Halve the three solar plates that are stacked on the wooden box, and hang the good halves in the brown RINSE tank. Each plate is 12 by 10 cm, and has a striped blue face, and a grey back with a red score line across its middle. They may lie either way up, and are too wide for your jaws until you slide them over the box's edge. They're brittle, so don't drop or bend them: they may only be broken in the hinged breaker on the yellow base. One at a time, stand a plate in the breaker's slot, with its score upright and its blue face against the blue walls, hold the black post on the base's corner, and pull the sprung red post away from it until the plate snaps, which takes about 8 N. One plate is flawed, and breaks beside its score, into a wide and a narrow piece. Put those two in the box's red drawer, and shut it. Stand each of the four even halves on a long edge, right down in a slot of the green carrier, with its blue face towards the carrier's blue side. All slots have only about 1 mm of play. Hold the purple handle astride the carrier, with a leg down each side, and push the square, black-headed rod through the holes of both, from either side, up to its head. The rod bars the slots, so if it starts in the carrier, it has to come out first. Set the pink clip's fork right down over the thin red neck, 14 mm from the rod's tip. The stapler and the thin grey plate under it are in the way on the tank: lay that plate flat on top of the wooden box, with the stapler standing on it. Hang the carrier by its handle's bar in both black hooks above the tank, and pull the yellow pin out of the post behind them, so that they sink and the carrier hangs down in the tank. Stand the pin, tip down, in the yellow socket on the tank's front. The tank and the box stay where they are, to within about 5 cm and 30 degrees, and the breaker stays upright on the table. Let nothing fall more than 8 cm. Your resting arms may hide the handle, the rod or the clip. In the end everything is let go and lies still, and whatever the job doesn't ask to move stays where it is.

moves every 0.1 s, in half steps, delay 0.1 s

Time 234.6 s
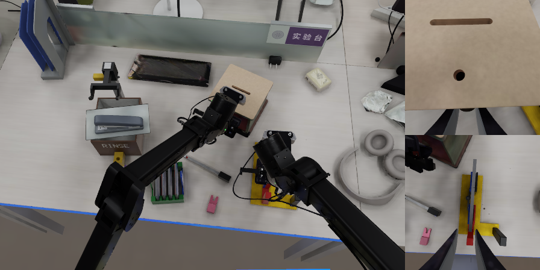C564 R541707328499591541599506490028 L518727376531577555587500451024

R517490527515508490500 L466504441
R517490527515506490500 L466504441
R514490528515506490500 L468504442
R514492528515506490500 L468504442
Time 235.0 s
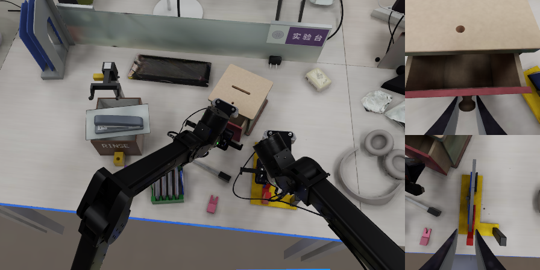C564 R541707328499591541599506490028 L513727366532577556587500451024

R514492528515508490500 L466504441
R514490528515508490500 L466504441
R517490527515508490500 L480504462
R517490527515506490500 L492504485
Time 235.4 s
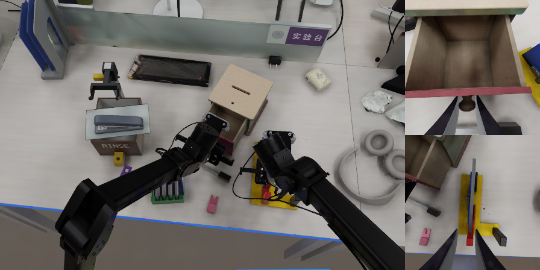C564 R541707328499591540599506489028 L506727354532577556587500450024

R514490528515506490500 L498502495497500501515
R514488528515506490500 L499502497497500501515
R515488526515508490500 L497504496497500501513
R515488526515508490500
